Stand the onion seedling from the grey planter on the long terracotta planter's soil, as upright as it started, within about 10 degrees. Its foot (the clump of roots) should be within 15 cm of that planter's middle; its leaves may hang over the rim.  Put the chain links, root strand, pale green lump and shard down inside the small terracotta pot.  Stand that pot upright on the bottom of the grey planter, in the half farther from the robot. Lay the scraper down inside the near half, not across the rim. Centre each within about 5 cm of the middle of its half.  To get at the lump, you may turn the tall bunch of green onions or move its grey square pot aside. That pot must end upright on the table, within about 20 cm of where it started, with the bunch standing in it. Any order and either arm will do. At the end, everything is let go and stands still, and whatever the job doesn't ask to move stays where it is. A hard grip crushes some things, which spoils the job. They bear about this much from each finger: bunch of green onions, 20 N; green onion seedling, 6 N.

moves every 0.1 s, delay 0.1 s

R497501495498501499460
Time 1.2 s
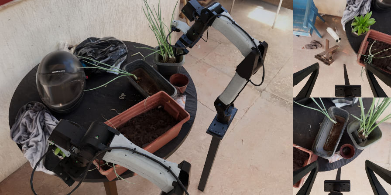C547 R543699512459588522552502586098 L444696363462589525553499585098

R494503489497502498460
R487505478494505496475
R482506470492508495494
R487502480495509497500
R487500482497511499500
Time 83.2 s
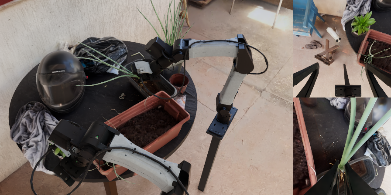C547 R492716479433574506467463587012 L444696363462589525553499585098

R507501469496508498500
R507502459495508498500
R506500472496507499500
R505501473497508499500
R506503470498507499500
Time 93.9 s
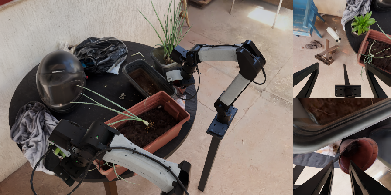C547 R547754510488597519477479595034 L444696363462589525553499585098

R500508501498500497500
R499507501498500498500
R499506502499500498500
R499507502498500498500
R499507502498500497500
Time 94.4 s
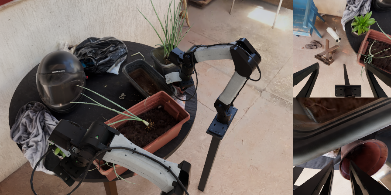C547 R548758510493598516476483596034 L444696363462589525553499585098

R498505502
R497502502499500500495
R497498502500500501495
R497497502500500501492
R496498502500500501492
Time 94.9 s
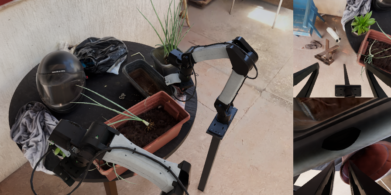C547 R548760510495599514476485596029 L444696363462589525553499585098

R496498502500500501492
R496497502500500501492
R496496502501500501492
R496496502501500501492
R497496502501500501494
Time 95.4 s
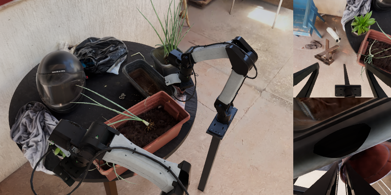C547 R548760510495599514476485596012 L444696363462589525553499585098

R497497501501500501495
R498498500500500501495
R499499500500500501495
R499499500500500500495
R499499500500500500495
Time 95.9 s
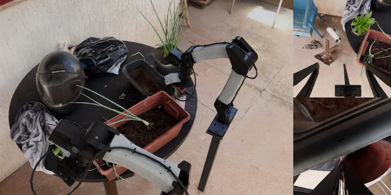C547 R548759511495599515476484596006 L444696363462589525553499585098

R500499500500500500506
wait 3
R502496498501500502500
R502492498503500503500
R504486497505500506500
R506482496506500508500
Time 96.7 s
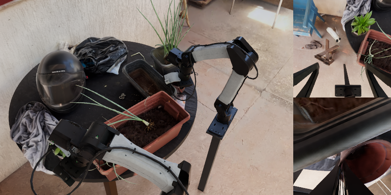C547 R547757511491598517477481595006 L444696363462589525553499585098

R509475494506500507500
R510471492505500506500
R509461493505500506500
R504449497506500508500
R490440502507499510500
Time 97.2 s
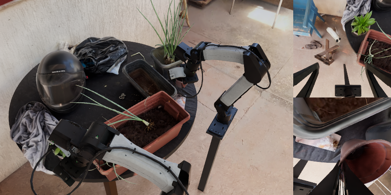C547 R550743509484596523478473594006 L444696363462589525553499585098

R479438504507499509500
R463447506504498506500
R450458508502498503500
R450477511500498500500
R456488511500499499500
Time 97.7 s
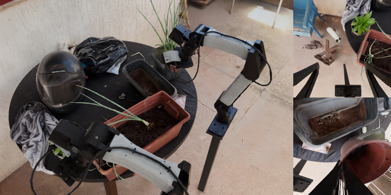C547 R536722511474593527476467591006 L444696363462589525553499585098

R461492510500499499500
R473494506
R472500507500498500500
R468504509500497499500
R461508511500496499500
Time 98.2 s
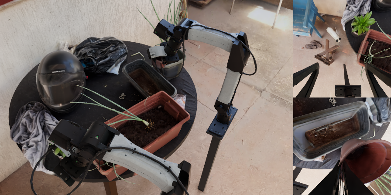C547 R520719516475593525473468591006 L444696363462589525553499585098

R470508507500496499500
R470510506500496500500
R466512506500496501500
R460517507500495500500
R472516504500496499500
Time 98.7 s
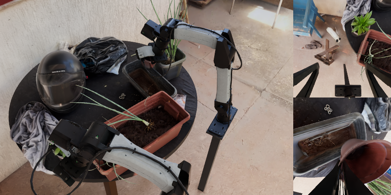C547 R507725520475594524470469590006 L444696363462589525553499585098

R476521503499496498500
R477524502499496498500
R479523502499496498500
R487532499497497494500
R491535498496497493500
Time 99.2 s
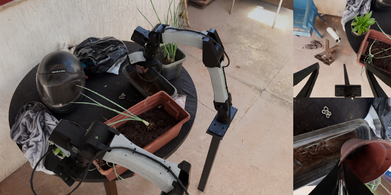C547 R500734522479595521466472590006 L444696363462589525553499585098

R492527498497498495500
R494527497497498494500
R495525497497498495500
R495525497497498495500
R496520497498498496500
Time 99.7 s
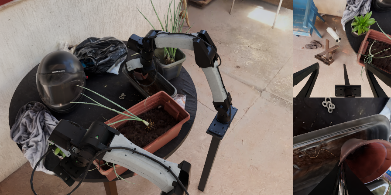C547 R499745522488598517464480591006 L444696363462589525553499585098

R496517497498498497500
R496515497499498498500
R496515498
R496514497499498498500
R499515496498498498500
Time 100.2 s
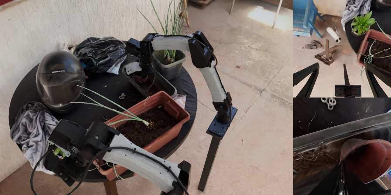C547 R498750522491598515463482591006 L444696363462589525553499585098

R499517496498498498500
R499516496
R501518495498498498500
R503518494498498497517
R505518493498498496517
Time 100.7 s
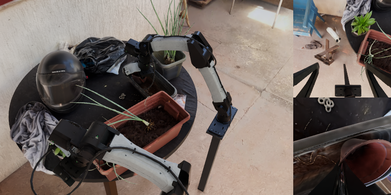C547 R497752523489598516463481591012 L444696363462589525553499585098

R505516493498498496510
R505516493498498496500
R504515493498498496500
R504515493498498496500
R504512494498499497500
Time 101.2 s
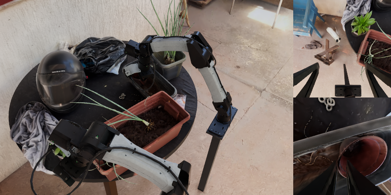C547 R498754522491598515462483591022 L444696363462589525553499585098

R503507497
R501503499
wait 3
R499494500500500501500
R499488500501500503500
R500477498502500506500
R501465497503499508500
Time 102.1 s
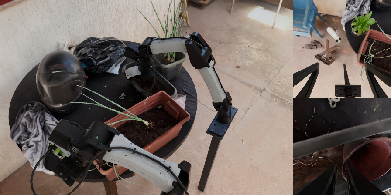C547 R498756521493599514461484591022 L444696363462589525553499585098

R504458496502505509500
R505454496501510509500
R509458494498517508500
R510462494496523507500
R509460496496527508500
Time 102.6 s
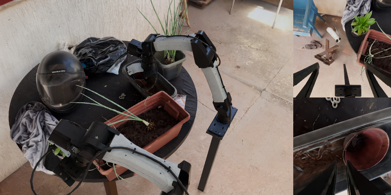C547 R503750518493599512471486595022 L444696363462589525553499585098

R508455498497530510500
R507452499497531511500
R508452499497531511500
R509455500497531510500
R512457500497532509500
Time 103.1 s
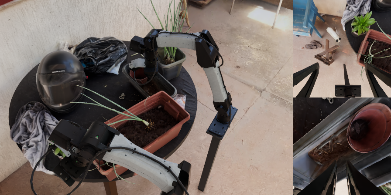C547 R509743514496600507500493600022 L444696363462589525553499585098

R513459500497532509500
R514460499497532510500
R515461499497532510500
R517463498496532509500
R518468497495531508500
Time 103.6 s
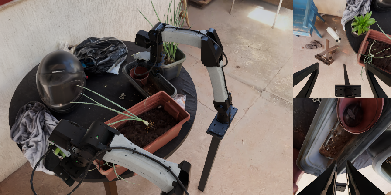C547 R516735512496600501538501593022 L444696363462589525553499585098

R518473496495531507500
R520477495495531506500
R522480493494531505500
R523481493494531505500
R523481493494531504500
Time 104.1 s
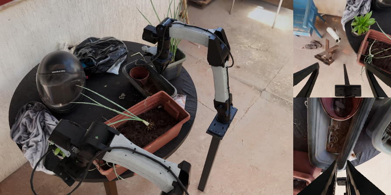C547 R523731509492600495567509574022 L444696363462589525553499585098

R523482493493531504500
R523484493493531504500
R524486493493531504500
R524486492494530504500
R523487493494530504500
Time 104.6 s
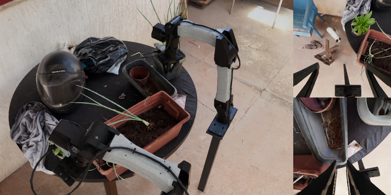C547 R532730506488599488588516545022 L444696363462589525553499585098

R522489494494530504500
R520491494494531504500
R518493495494530504500
R515494496494530504500
R513495498494530504500
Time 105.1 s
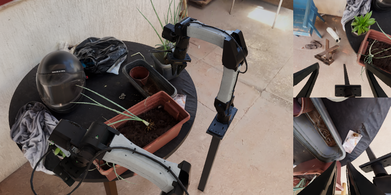C547 R539731503484597484597518514022 L444696363462589525553499585098

R512498498494530504495
R511499499494530504495
R510504499494530503494
R509508501494530503494
R507514502494530503494
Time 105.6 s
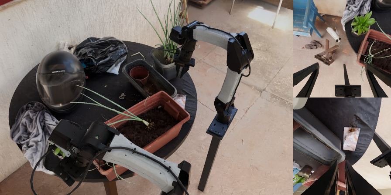C547 R543736502476595482595519475014 L444696363462589525553499585098

R504518504493530503495
R500521505493530502495
R496524506492531502495
R494527507492531502495
R494529508490531501500
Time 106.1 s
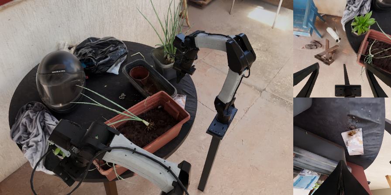C547 R541748504467593486580520444000 L444696363462589525553499585098

R496529507489530500500
R496527505489528500500
R499515503492521500507
R498512502493515498500
R497511503494510498500
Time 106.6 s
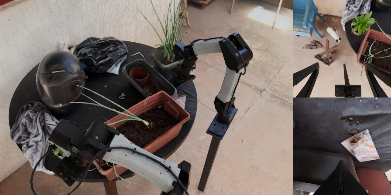C547 R538759505463592486563514424000 L444696363462589525553499585098

R496513503495507498500
R498507502496505499500
R498505501497503498500
R497504501497502498500
R495504501498501498500
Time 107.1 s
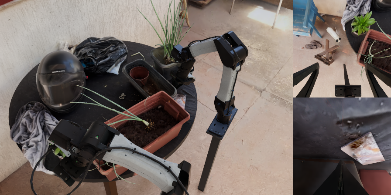C547 R537765505466592481559505420000 L444696363462589525553499585098

R493502502498501499500
R492501504499501499500
R491500506499501500500
R490497508
R490493509
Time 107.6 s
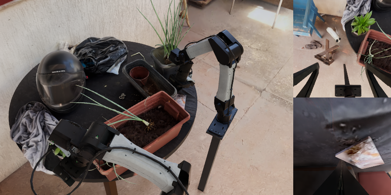C547 R537768503470592476560499420000 L444696363462589525553499585098

R491491509503501502500
R491490509503501502500
R491490510503501502500
R492491510503502502500
R494493507
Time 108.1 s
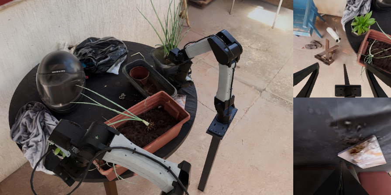C547 R536768504469592477561500420000 L444696363462589525553499585098

R498496503
R499497502
R500498501
hold
hold
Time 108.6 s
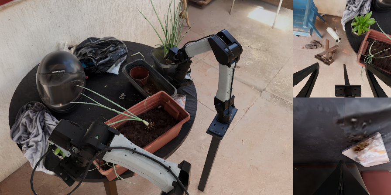C547 R535767505468592478559501420000 L444696363462589525553499585098

hold
hold
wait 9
R498505498500500500490
R497509496
R498513496
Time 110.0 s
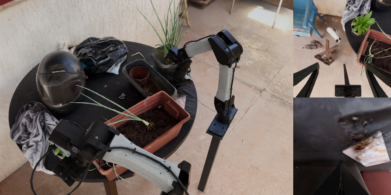C547 R534767506467592480560504420000 L444696363462589525553499585098

R502517494
R504516492496500498500
R505514490496500497500
R509514490496500497500
R512514491496500496500
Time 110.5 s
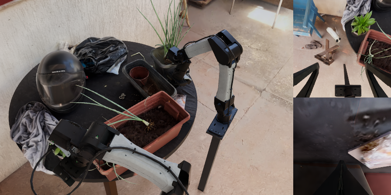C547 R533768507466592482559506420000 L444696363462589525553499585098

R515513492496500496500
R517511495497501496500
R521511495498501495500
R524509497500501494500
R526507498501501494500
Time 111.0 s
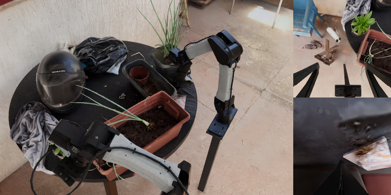C547 R536769506468593481558504419000 L444696363462589525553499585098

R527506498502501494500
R527507497501501494500
R527508495501501494500
R527508494501501494500
R527507493501501493500
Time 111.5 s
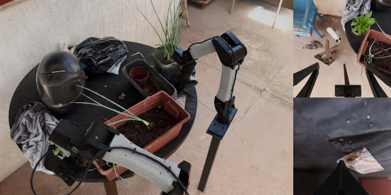C547 R543769506471595486557505418000 L444696363462589525553499585098

R526507492501501493500
R526508491501501493500
R521503493500501494500
R515497496499501496500
R510496491500500496540
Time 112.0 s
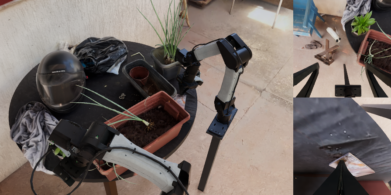C547 R549768504476596488556503417000 L444696363462589525553499585098

R507495487501500497540
R507497483501500496540
R509502478499501495540
R510506477498501494535
R510507483498502495516
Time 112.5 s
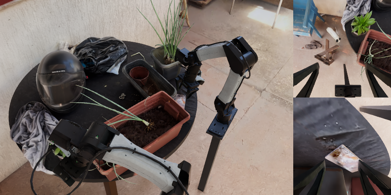C547 R549765500477597491557506418081 L444696363462589525553499585098

R509507486498502495500
R510507486498502495500
R510507485498501495500
R510507485498502495500
R510507485498502495500
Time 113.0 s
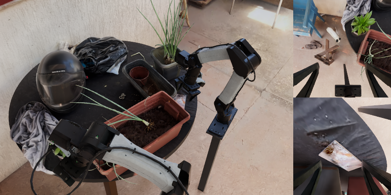C547 R549764496478597492557506418084 L444696363462589525553499585098

R510508486498502495500
R509508490498501496500
R509508492497501496500
R509508493497501496500
R509508494497501496500
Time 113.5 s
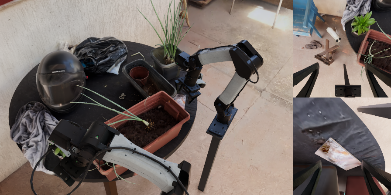C547 R549764494479597492557506418084 L444696363462589525553499585098

R509508494498501496500
R509508494498501496500
R507507495498501497500
R504504497
R503503498
R502502499
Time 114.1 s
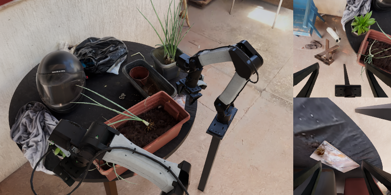C547 R551765493481598491556503417084 L444696363462589525553499585098

hold
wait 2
R496501505499500501495
R492500510498499502495
R486500517497498504494
R479496525497497508494
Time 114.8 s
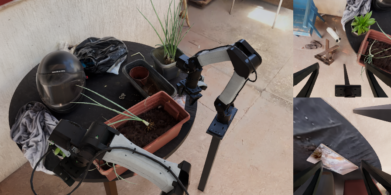C547 R552768493484598488556499417079 L444696363462589525553499585098

R473493529497496511494
R471492530497496512494
R470492529497495512494
R470492529497495513494
R470495522498496512494
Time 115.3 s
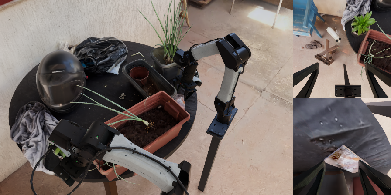C547 R546767502478596482557498418069 L444696363462589525553499585098

R471497515498497512494
R473499507498497511494
R475499504498498510494
R479498503498498508494
R480499501499498507494
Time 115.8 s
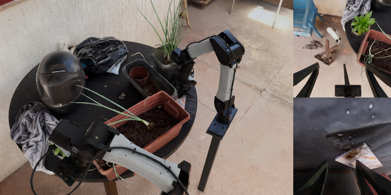C547 R540769505471593479558500419058 L444696363462589525553499585098

R481500502499499506494
R483501502499499506494
R486503501499500505494
R487506501499499504494
R490508499499499502494
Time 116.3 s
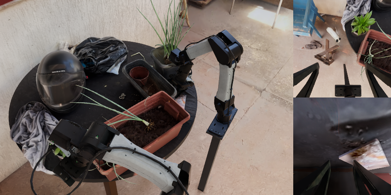C547 R536769505467592479559503419046 L444696363462589525553499585098

R493508498499499501494
R494508498499499501494
R496508499499499500494
R497508499498499500494
R498508499499499500494
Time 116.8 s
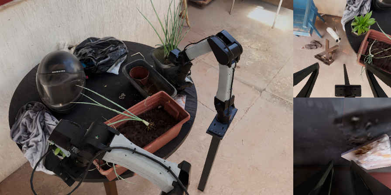C547 R534769504465591478559503419037 L444696363462589525553499585098

R498508500499499499494
R498508500499499499494
R499507500500499499494
R499507501500499499494
R500507501501499498494
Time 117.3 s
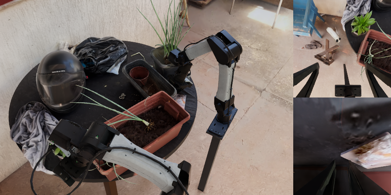C547 R533769504464590477558503419025 L444696363462589525553499585098

R500507501501499498494
R501504500500499499494
R501504500500499499494
R501503500501499499494
R502503501501499498494
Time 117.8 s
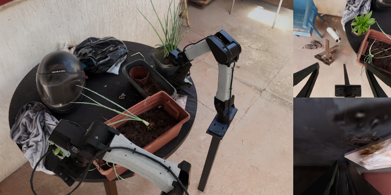C547 R533770504464590477558502419015 L444696363462589525553499585098

R502503501501499498495
R502503501501499498495
R502503502501499499495
R501503502501499499495
R502503503
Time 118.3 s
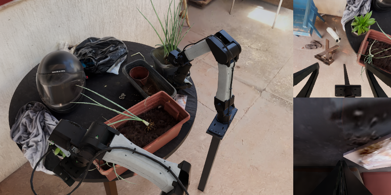C547 R533770504464590476559502419002 L444696363462589525553499585098

R502503503
R502503503
R505503502502499497500
R509504500503499496500
R512504500504499494500
R516504499505499493500
R520504498506500492500
R524504498506500490500
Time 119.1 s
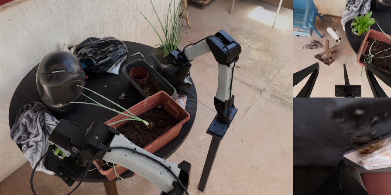C547 R533770503464591477559503420000 L444696363462589525553499585098

R527505499506500489500
R528505499506501489500
R529505498506501489500
R530505497505501488500
R529505497504501489500
